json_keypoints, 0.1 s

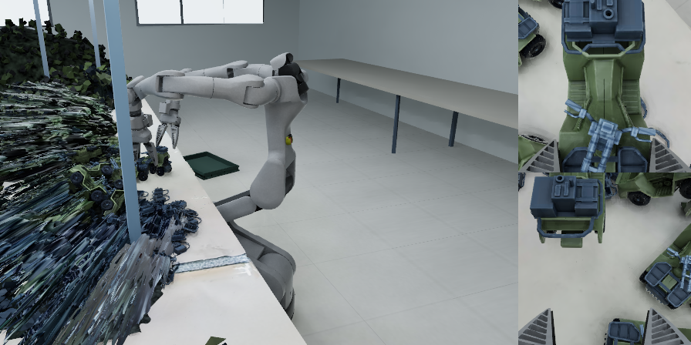R 366 -114 170, 0 44 -90, 100 2 1, 84. L 325 129 166, 0 -22 -97, -100 -3 0, 82. Base. Camera -808 1843 839, 31 -89 -34, -95 -33 0
{"right": {"points": [366.3, -166.6, 278.1, 313.9, -115.3, 169.8, 418.2, -112.7, 170.8]}, "left": {"points": [324.8, 156.4, 283.2, 273.9, 128.1, 166.5, 376.1, 130.9, 166.0]}, "base": [0.0, 0.0, 0.000]}

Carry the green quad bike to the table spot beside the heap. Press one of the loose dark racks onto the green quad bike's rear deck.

{"right": {"points": [366.4, -166.5, 278.2, 312.9, -115.4, 169.8, 419.2, -112.7, 170.8]}, "left": {"points": [324.6, 156.2, 283.3, 281.7, 128.2, 166.6, 367.9, 130.4, 166.2]}, "base": [-7.5, 6.3, 0.018]}
